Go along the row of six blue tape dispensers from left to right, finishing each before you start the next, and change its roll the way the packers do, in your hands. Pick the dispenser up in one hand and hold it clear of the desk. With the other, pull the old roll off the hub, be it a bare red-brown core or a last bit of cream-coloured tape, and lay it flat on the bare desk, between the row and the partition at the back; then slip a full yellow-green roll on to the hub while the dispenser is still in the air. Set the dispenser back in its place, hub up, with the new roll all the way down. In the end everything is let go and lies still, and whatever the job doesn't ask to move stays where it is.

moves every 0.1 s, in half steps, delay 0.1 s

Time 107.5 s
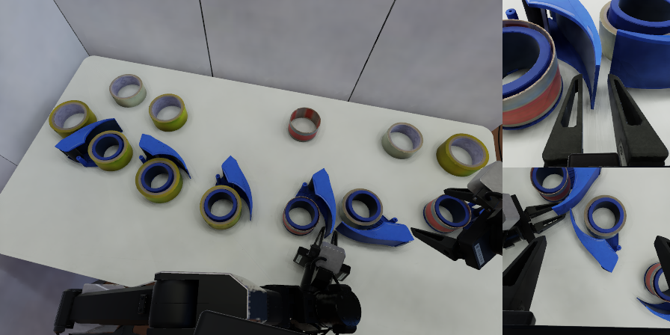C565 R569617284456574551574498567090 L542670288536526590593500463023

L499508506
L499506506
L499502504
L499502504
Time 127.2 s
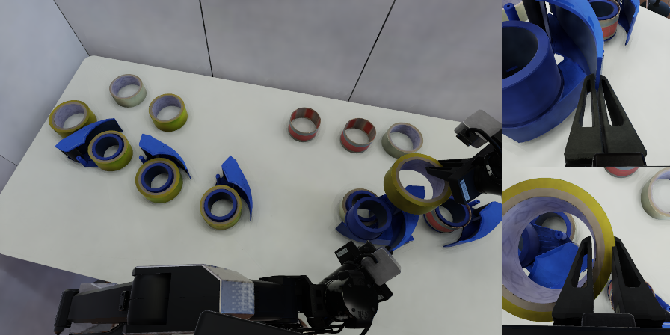C565 R577628307463579549578497563017 L565650275581527553555500416004

R433494473506470491490
R440494476507474492490
R449494482505478495490
R460496486505482493490
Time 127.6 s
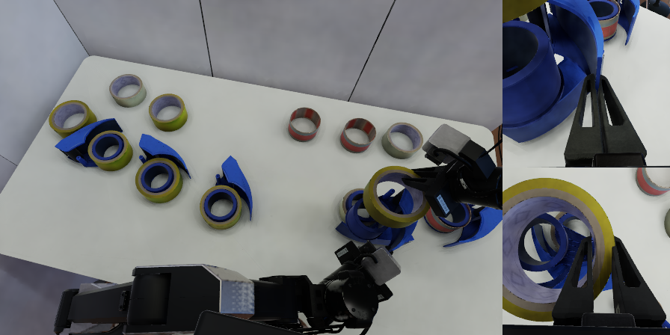C565 R566628302458579544565493576017 L565650275581527553555500416004

R469498488505484493490
R473500489503486495490
R480498492504490497490
R485498495504492497490
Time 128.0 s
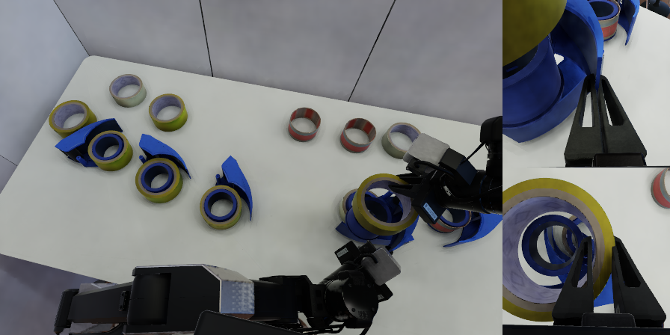C565 R561629300457581540558491581017 L565650275581527553555500416004

R489496496504494497490
R491500498504494497490
R494504499504494497490
R494506499504494497490
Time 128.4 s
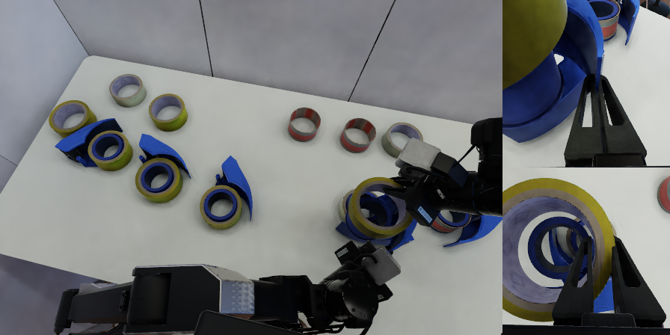C565 R560631299456581538554490584017 L565650275581527553555500416004

hold
hold
R500494502
R500494502
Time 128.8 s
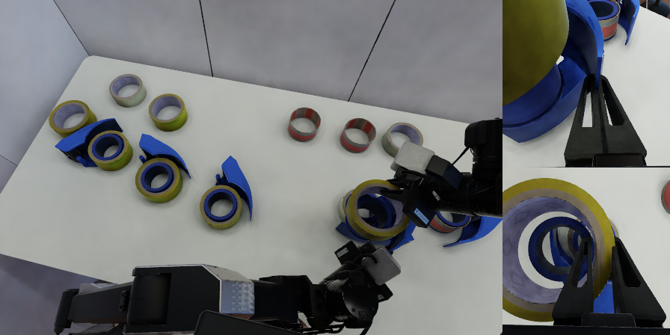C565 R559632299456581538553489584017 L565650275581527553555500416004

R500494500
hold
hold
hold
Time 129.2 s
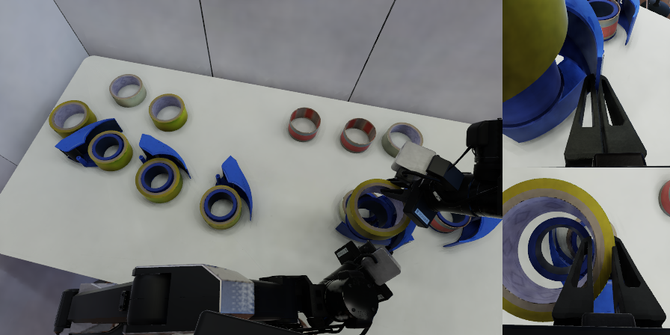C565 R559631299456581539553488584017 L565650275581527553555500416004

hold
R500504500
R500510500
R498516500502502500490
R498518500
R500516498
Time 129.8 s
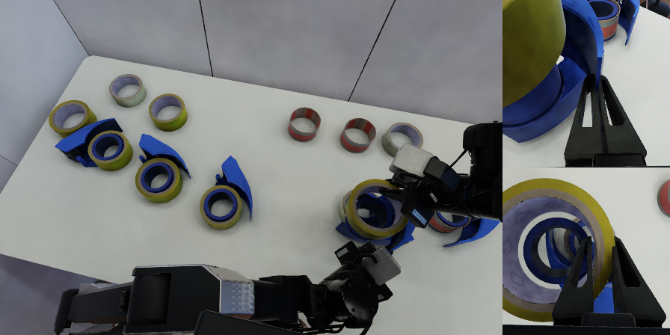C565 R559634299457581540553486584017 L565650275581527553555500416004

R504514499
R506516501
R511516502
R511512502498502502490
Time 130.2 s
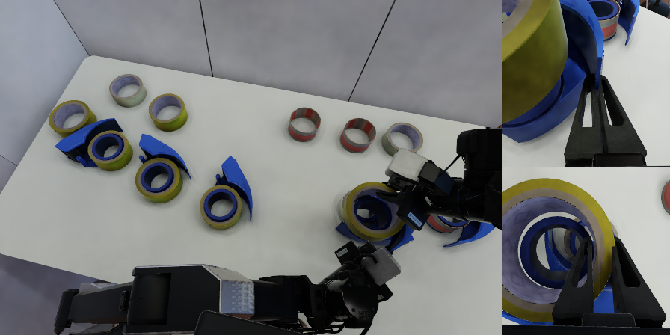C565 R559637299457581540552486584017 L565650275580527553555500416004

R511512504497502505490
R509514504498502509490
R507514503497502507490
R508514500497502507490
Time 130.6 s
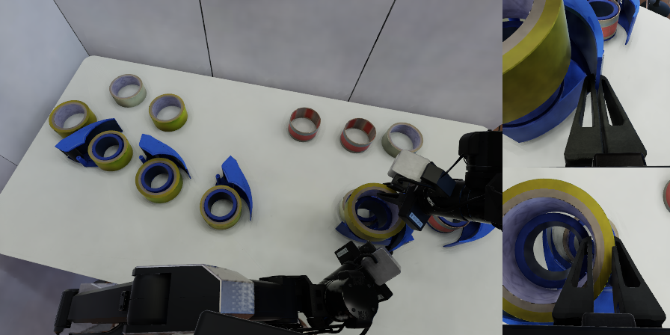C565 R560638300455580539553489584016 L565650275580527553555500416004

R506512501496502509490
R507508503497502507490
R505506503
R504504501
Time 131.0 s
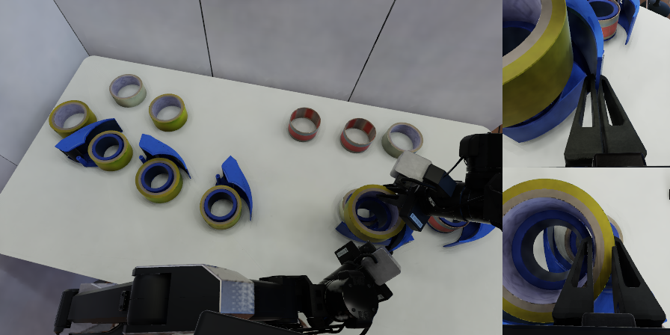C565 R561640300452579539554492584016 L565650275580527553555500416004

hold
hold
hold
hold
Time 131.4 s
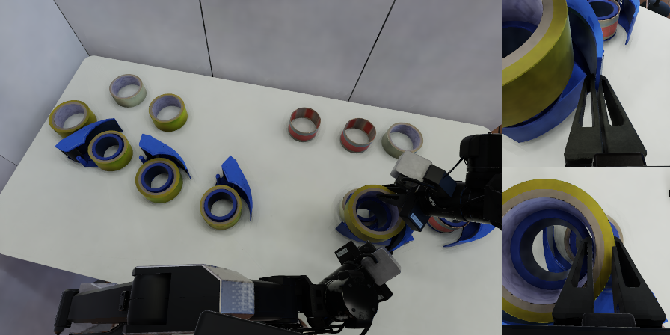C565 R561640300451578539554492584016 L565650275580527553555500416004

hold
hold
R500506502497500507490
R500510502495500513490
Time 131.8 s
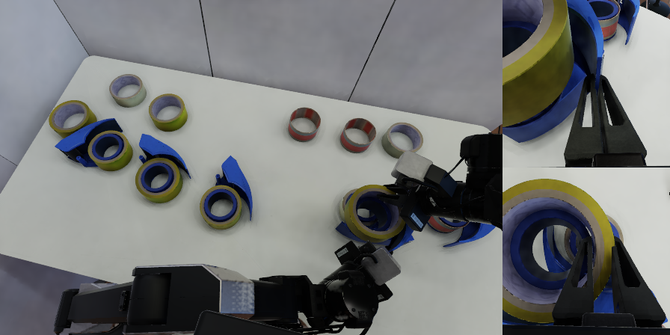C565 R561640300450578539554493584016 L565650275580527553555500416004

R502514500493502516490
R504514499493502514490
R502510500495502507490
R502504500
